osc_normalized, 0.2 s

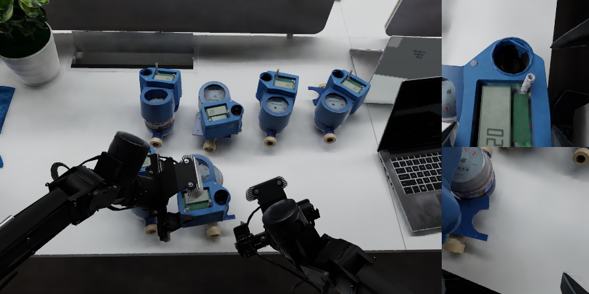R 253 -109 146, 59 27 -77, 41 -91 0, 87. L 270 42 180, 17 -70 -70, -98 -22 -1, 69. Camera -1 0 871, 50 -2 -87, 3 -100 4

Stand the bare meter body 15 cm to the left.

[0.000, 0.000, 0.000, 0.000, 0.000, 0.000, -1.00, 0.012, -0.007, -0.037, -0.001, 0.005, -0.007, -0.11]
